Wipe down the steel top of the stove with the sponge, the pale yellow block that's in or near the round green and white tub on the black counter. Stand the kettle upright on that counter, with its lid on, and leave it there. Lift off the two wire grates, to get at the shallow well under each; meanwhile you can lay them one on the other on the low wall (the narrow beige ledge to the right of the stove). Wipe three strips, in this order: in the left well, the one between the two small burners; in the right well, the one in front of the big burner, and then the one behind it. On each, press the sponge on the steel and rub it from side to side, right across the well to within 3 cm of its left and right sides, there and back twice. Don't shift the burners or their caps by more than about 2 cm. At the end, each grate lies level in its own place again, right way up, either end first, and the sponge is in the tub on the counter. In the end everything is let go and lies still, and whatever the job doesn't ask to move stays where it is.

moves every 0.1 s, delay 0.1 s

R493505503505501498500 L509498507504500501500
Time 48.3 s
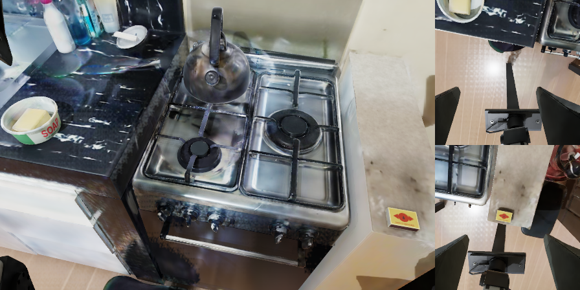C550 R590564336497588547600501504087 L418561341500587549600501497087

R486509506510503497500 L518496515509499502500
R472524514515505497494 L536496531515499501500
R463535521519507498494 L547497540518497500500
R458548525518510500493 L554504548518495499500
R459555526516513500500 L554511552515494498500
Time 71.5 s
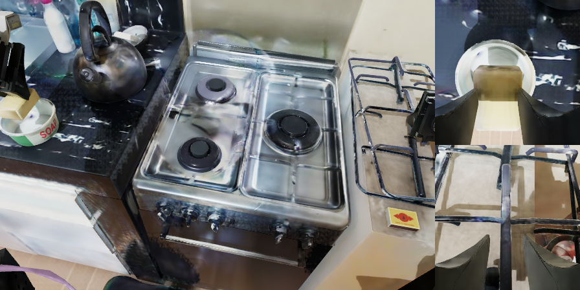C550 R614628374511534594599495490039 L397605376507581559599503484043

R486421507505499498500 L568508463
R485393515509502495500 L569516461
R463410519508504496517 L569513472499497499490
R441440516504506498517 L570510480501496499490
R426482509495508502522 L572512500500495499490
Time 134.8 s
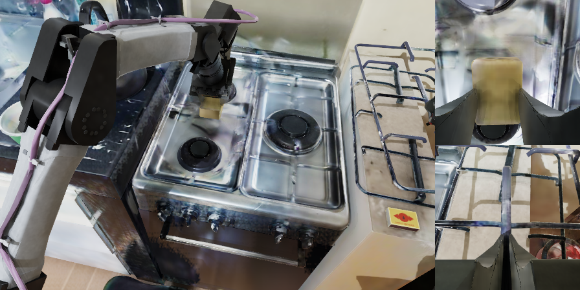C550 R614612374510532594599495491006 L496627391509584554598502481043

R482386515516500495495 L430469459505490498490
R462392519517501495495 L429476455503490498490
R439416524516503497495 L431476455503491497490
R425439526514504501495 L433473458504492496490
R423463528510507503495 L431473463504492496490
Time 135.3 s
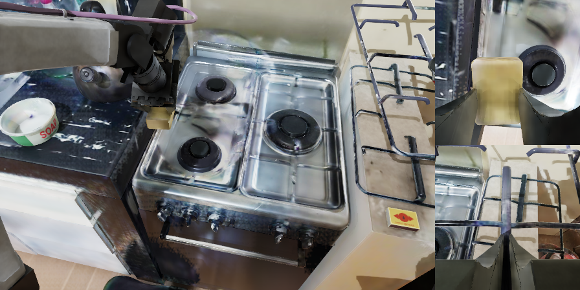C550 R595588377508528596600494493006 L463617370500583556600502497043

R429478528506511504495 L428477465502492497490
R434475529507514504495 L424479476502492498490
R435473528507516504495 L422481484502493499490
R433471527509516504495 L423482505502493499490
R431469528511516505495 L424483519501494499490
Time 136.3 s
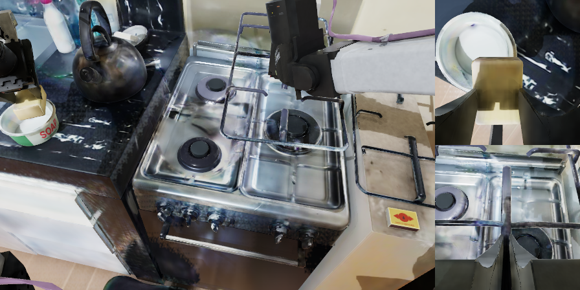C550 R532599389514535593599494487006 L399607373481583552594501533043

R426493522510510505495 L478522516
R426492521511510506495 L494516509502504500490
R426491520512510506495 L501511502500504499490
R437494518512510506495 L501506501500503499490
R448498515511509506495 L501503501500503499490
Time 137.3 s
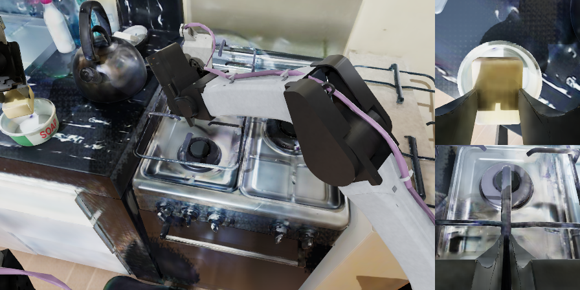C550 R489625397515535592599496485006 L390612378478583552594503535043

R501494505509508502495 L501503502
R503496503507508500495 L501502502
R503496503507507500495 L501502502
R503492503507507501495 L501502502
R502488503507507501495 L501502502
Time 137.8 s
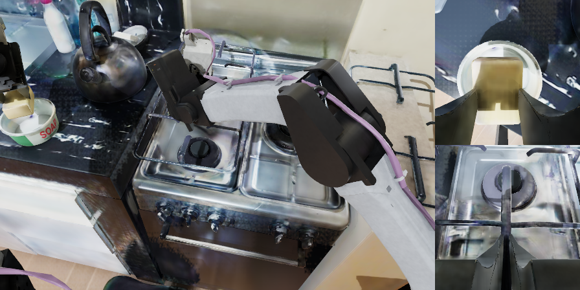C550 R489626398516534593599497484006 L390612378478583552594503535043

R503487502507507500495 L501502502
R503487503507507501495 L501502501
R503487502507507501495 L501502500
R502487502507507501495
R503487502507507500495
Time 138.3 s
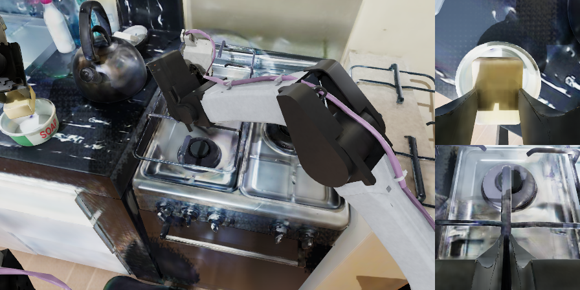C550 R489626398516534593599498484006 L391612378480583553594501533043

R503487503507507501495
R503487503507507501495
R505506502505507499495 L499508499
R507524501503507497495 L499517497
R509535501501507495495 L500527495
R510539500500507494495 L501532495
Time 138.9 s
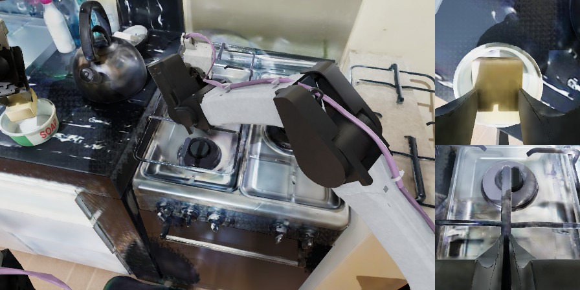C550 R489632398516535592599496484006 L390617378480582554594501533043

R510530501502507496495 L501530496
R508517503504507499495 L501526497
R506509503506507500495 L501520499
R506511502505506499495 L500517499
R508523498502505497495 L501511499
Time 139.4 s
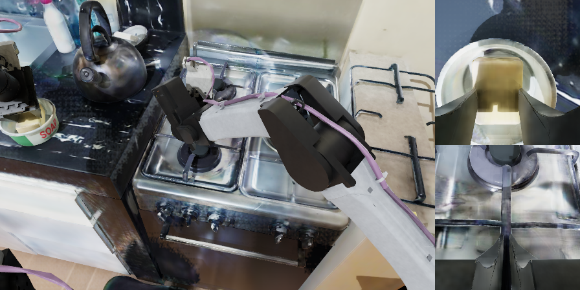C550 R490643397518537591598493483006 L390627378480582554594501533043

R509534493499503495495 L501506499
R510545490496502494495
R512558486493501492495
R512557486493501493534
R512557486493501493534
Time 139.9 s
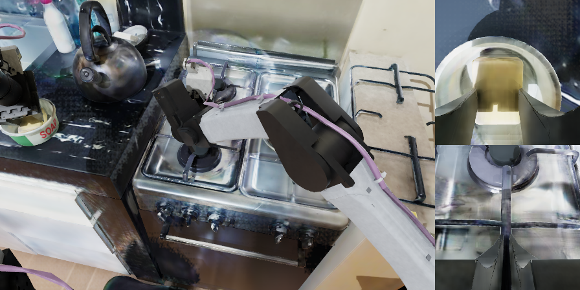C550 R490644397518536592598493483010 L390629377480583553594501533043

R511553487493501493524
R508539490496501495500
R506532492497501496500
R506532492496501495500
R507532491496501495500
R500487501499499500500
R494443509501498505500
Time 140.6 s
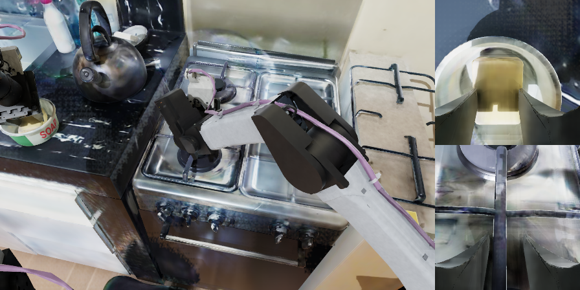C550 R491650396520538590598490483039 L391629377481583553594501533043

R493402510503498507500
R491365514509500511500
R513383505509501510500
R538423491506501506500
R567477479500501500506
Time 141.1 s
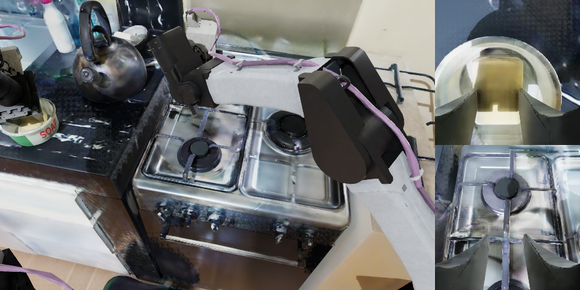C550 R494607396514534593599502484039 L391629377481583553594501533043

R581511476496501496506
R584522473494501494507
R581514472495500496500
R578505473498499497505
R577501474499499498500
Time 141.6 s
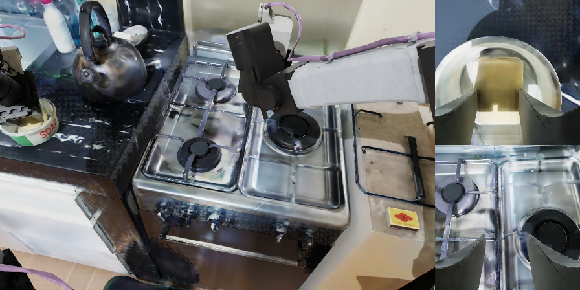C550 R527609387518536591598501480048 L391629377481583553594501533043

R578505473497498497505
R577508473496498496500
R575508473496497496506
R574507474497496497500
R573507474497496497505
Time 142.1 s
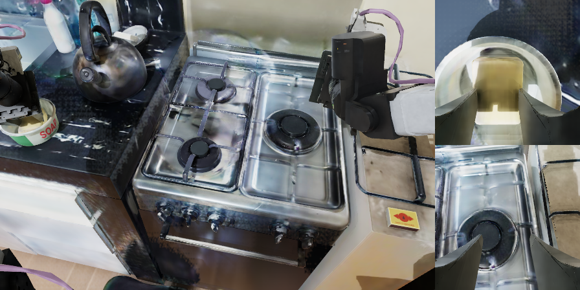C550 R564607376523536591597501475056 L391629377481583553594501533043

R572507474497495497500
R569509474496494497505
R568510474495493497500
R553529480494492498500
R539549485492491500500
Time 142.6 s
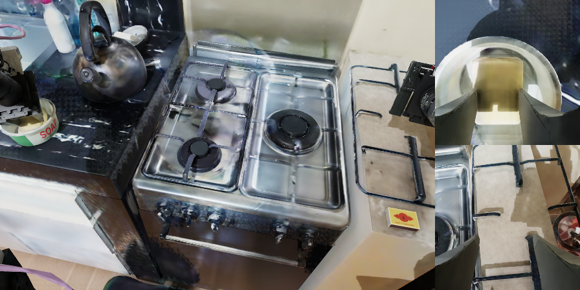C550 R604606363530535589595500469062 L391629377481583553594501533043

R515567492491490501500
R500575495491491501500
R492565497492493501500
R494554496492496501500
R498543499493498501500
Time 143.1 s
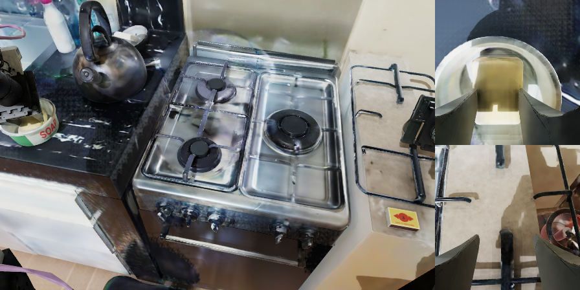C550 R608624363524537590597499475062 L391629377481583553594501533043

R499540500494499500500
R499532499494500500500
R498524496494500500500
R499517496495500500500
R499516496496500500500
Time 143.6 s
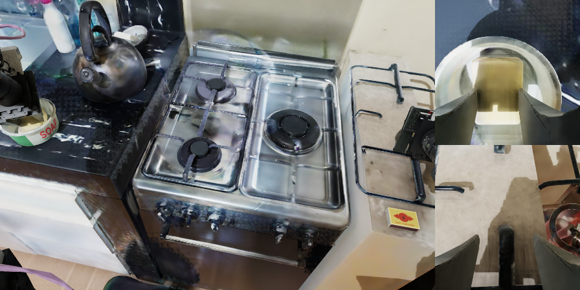C550 R609631363523539589597499476062 L391629377481583553594501533043

R499515496496500500500
R499516496496500500500
R498517496495500500500
R498517496495500500500
R498517496495500500500
R499517495495500500500
R499517495495500500500
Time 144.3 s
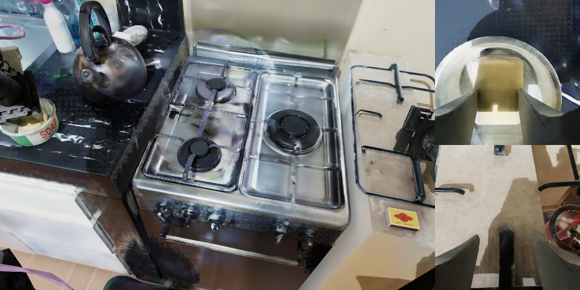C550 R609631364523538589597498476062 L391629377481583553594501533043

R499513496496500500500
R499511497497500500500
R499511497497500500500
R499511496497500500500
R499511497497500500500
R499511497497500500500
R499511497497500500500
R499511497497500500500
R500510497497500500500
R499508497
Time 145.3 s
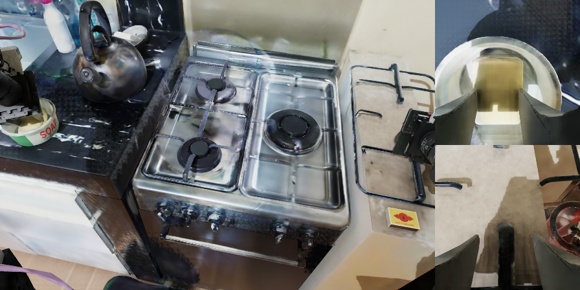C550 R609633363523540589597498476062 L390629377481583553594501533043

R499507497
R499506497
R500506497
R500506498
R499506498
R499510497498501499472 L500500500500499500519
R500514496498502497472 L499500500500499500519
R500514495497502498460 L499500500500500500514
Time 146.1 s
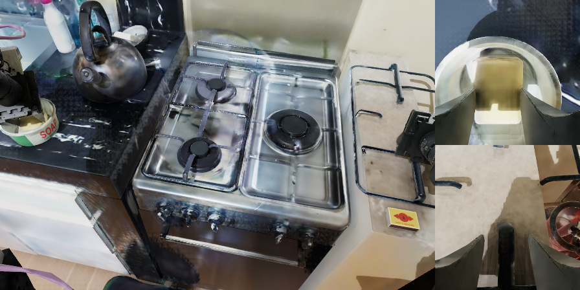C550 R609633363523539589597498476043 L390629377481583553594501533054

R499513495496501499464
R496512495496500500475
R497512494496500500495
R497512494496500500495
R497512494496500500495
R497512494496500500495 L498484505502500501500
R497512494496500500495 L496469510504500501500
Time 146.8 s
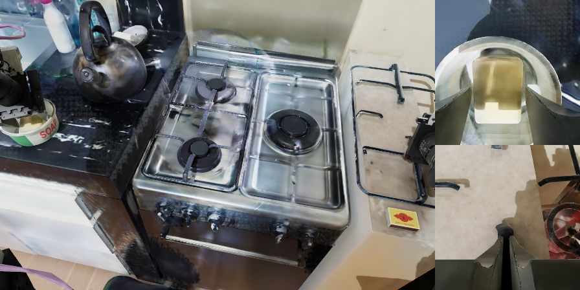C550 R609634363525538589597496475006 L390629377481583553594501533061

R497512495496500500495 L496457511505500502500
R497512495496501501495 L497451508506500502500
R502468508505501498495 L500439498505500502500
R506426522514501496495 L502427493506500502500
R506405523516501495495 L509428473505500502511
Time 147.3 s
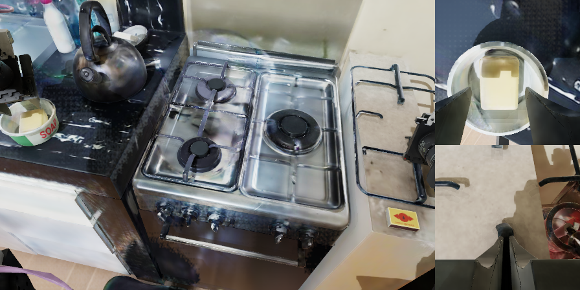C550 R609633362525540588597495475006 L390617378481583552594501533061

R508388528520501495495 L516438453504500501511
R487382531523500495495 L520450441502500501516
R466380533525500496495 L521462437500500500510
R439405536523500499495 L517477448498500499511
R424431537521501502495 L514486459497500499506
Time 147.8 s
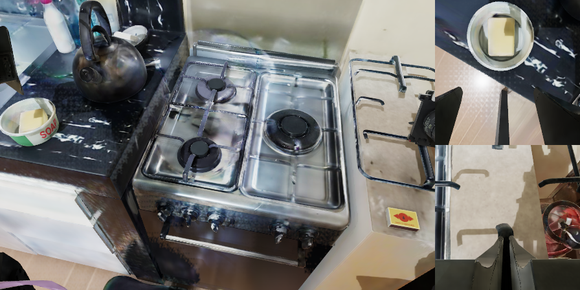C550 R598616363524543587597492477006 L397593358480581555594501533083

R420445533520505505495 L508495474
R423451529518508506495 L505502483
R428450529518512507495 L503504489
R429445531520513508495 L503505489
R439450532522514509495 L503504489
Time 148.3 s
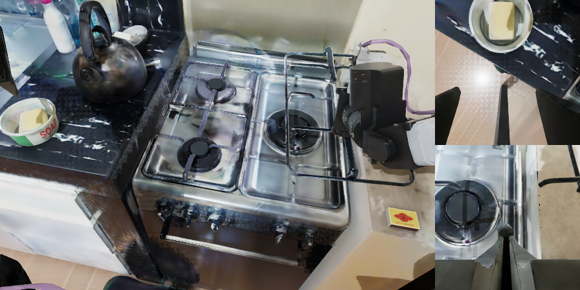C550 R563618367517543589599491486006 L398590354480582554594501533087

R449458531522513510495 L503504489
R475482523518513509495 L503504489
R494502517515512507495 L503504489
R504503515513511506495 L503504489
R506504511511510505495 L502502492
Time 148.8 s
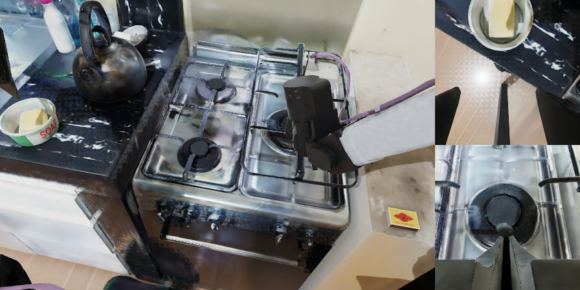C550 R546627372520536591598494481006 L399591353480583553594501533087

R503496511510508505495 L501500495
R500487514511507506495 L500500498
R499482515512506507495 L500501498
R498482516513506507495 L500502498
R499478515512506506495 L500502498
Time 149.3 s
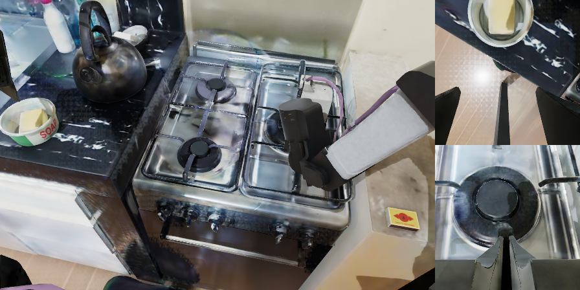C550 R547636371522537590598493479006 L399591352480582553594501533087

R500475514511506505495 L500501498
R499470514511506506495
R499468515512506506495
R498467516512506506495
R499467516512506506495
R499467516512506506495
R498467515512506506495
R498467515512506506495
R499467516512506506495
R499467516512506506495
R499473519513506506495
R499478522514506507495
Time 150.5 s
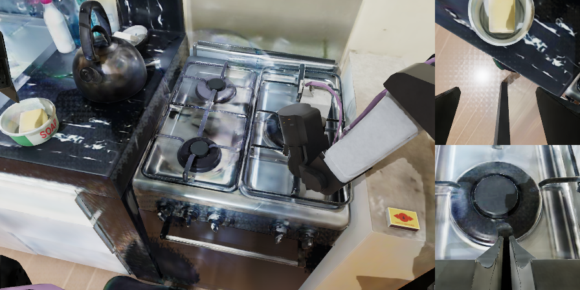C550 R547638371522537590598494479006 L399591352480583553594501533087

R499482521513506506495
R500484519511506505495
R500482520512506505495
R499479521513506506495
R499483518510504505495
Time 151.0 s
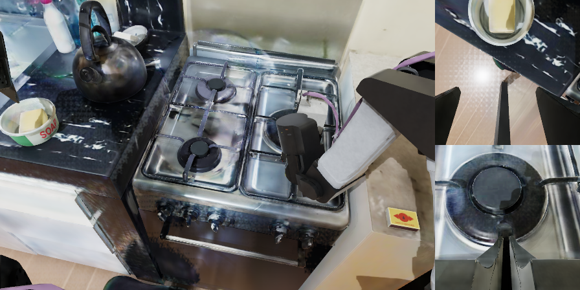C550 R547645371521535591598495479006 L399591351480583553594501533087

R500489513506503503495
R501498509503502502495
R501507505501501500495
R502505505501502499534
R503504505501502499534
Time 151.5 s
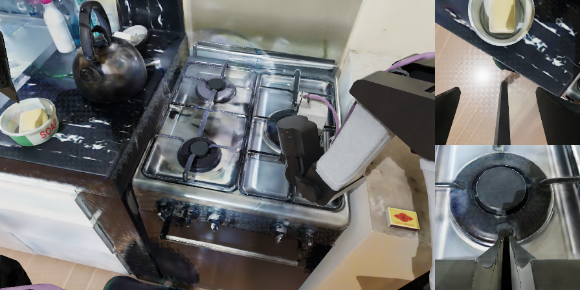C550 R546645372520535592598498480010 L399591351480583553594501533087

R505504504500502499524
R504503503
R503503503
R502503503
R503503503
R501487505499500500500
R499471506498499500500
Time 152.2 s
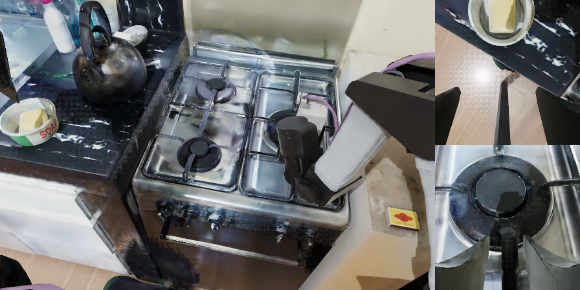C550 R546645372521534592598497479039 L399591351480583553594501533087

R497435506501499502500
R494402508508499505500
R496388497507498510521
R502396481501498511521
R506415467495498512530
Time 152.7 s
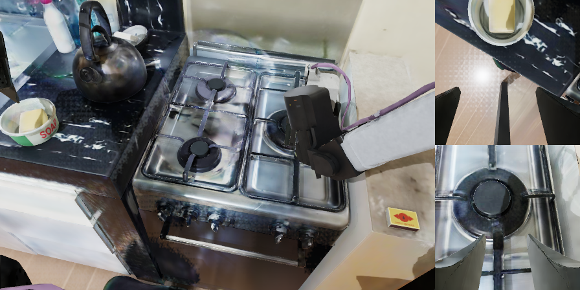C550 R551623364522545586598488482059 L399591351480583553594501533087

R505426463494498513518
R502442470496499512520
R499453479498500512510
R495466493501501510506
R492473503504501509500
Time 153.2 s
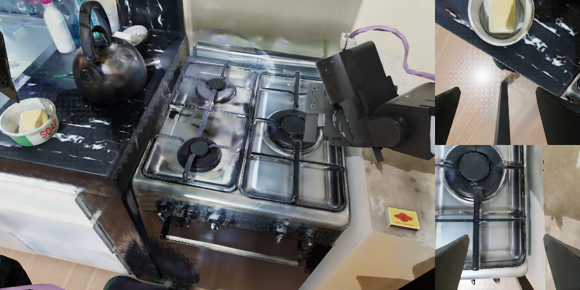C550 R556608347520560577598488485086 L399591351481583553594501533087

R492476508506501509500
R493478507506500507500
R494478507506500507500
R494478507506501506500
R495478507506501506500
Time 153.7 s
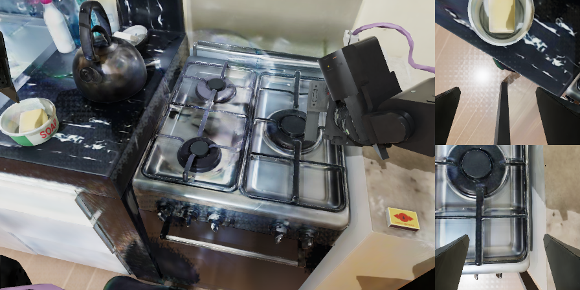C550 R555607347519561577598490484086 L399591351481583553594501533087

R495478507506501506500
R495478507506501506500
R495478507506501506500
R495478507506501506500
R496480506505501505500
R497487504504500504500
R499495502
hold
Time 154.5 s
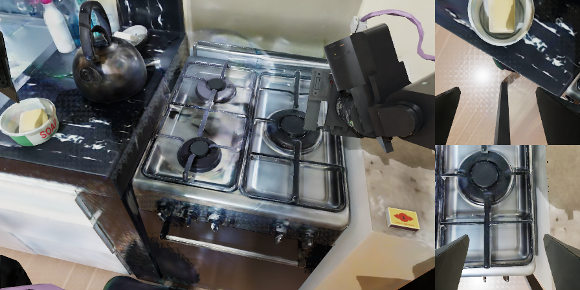C550 R554602349516557580599495484086 L399591351481583553594501533087

hold
hold
hold
hold
hold
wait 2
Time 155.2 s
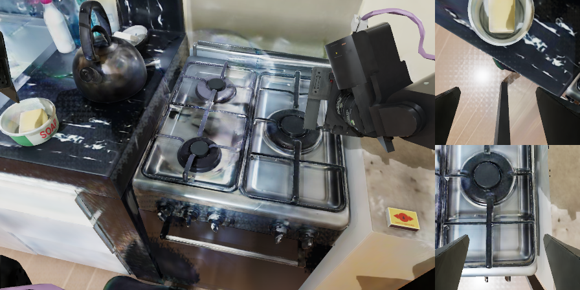C550 R553602349515557581599496484086 L399591351481583553594501533087

hold
hold
hold
hold
hold
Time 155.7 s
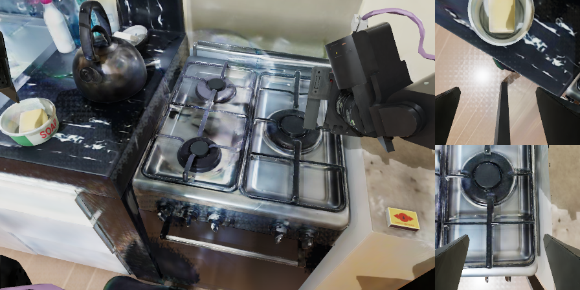C550 R553602349515557581599497484086 L399591351481583553594501533087

done
